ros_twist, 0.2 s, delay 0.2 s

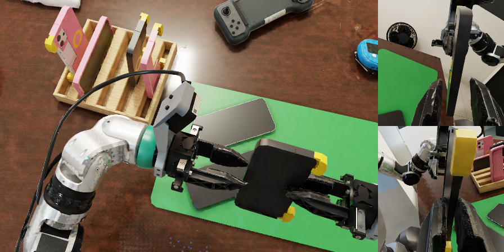R 230 -94 215, 8 100 0, 92 -7 -39, 7. L 233 -16 210, -7 -100 2, -92 8 39, 33. Camera 120 25 705, 31 7 -95, 22 -98 0

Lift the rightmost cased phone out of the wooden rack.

right_twist: {linear: {x: 0.000, y: 0.000, z: 0.000}, angular: {x: 0.00, y: 0.00, z: 0.00}}
right_gripper: {position: 0.000}
left_twist: {linear: {x: -0.002, y: 0.001, z: -0.001}, angular: {x: 0.03, y: 0.00, z: -0.01}}
left_gripper: {position: 0.000}
